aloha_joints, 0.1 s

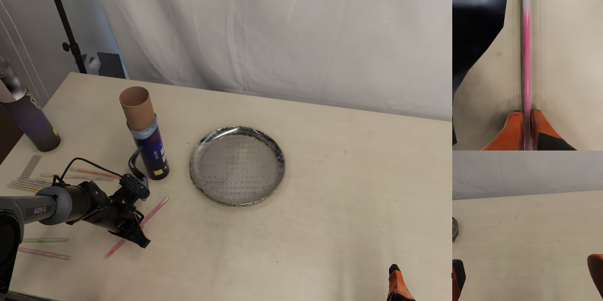R joints 0 0 -1 3 23 2, 174 -284 185, 97 5 -25, 4 -100 -5, 100. L joints 5 91 -25 -34 21 66, 233 285 14, 23 -14 -96, -49 -87 1, 3. Camera -24 16 725, 59 11 -80, 19 -98 0
[0.089, 1.585, -0.440, -0.595, 0.373, 1.157, 0.03, -0.004, -0.005, -0.017, 0.045, 0.409, 0.033, 1.00]

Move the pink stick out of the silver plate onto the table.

[0.094, 1.584, -0.432, -0.600, 0.361, 1.157, 0.00, -0.004, -0.005, -0.017, 0.045, 0.409, 0.033, 1.00]
